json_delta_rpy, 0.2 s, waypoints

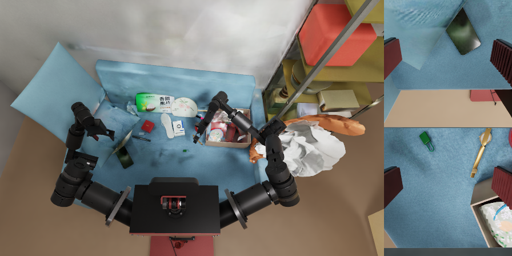R 437 -106 159, -7 20 -98, 84 -52 -16, 86. L 373 457 255, 0 -3 -100, 0 -100 3, 86. Camera -178 -43 1491, 46 -1 -89, 0 -100 2

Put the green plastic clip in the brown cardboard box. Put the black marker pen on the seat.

{"right": {"position": {"x": -22.3, "y": 48.1, "z": -33.2}, "rotation": {"roll": -0.3, "pitch": -3.4, "yaw": 11.5}}, "left": {"position": {"x": 1.2, "y": 0.2, "z": 1.4}, "rotation": {"roll": 0.0, "pitch": -0.1, "yaw": 0.0}}}
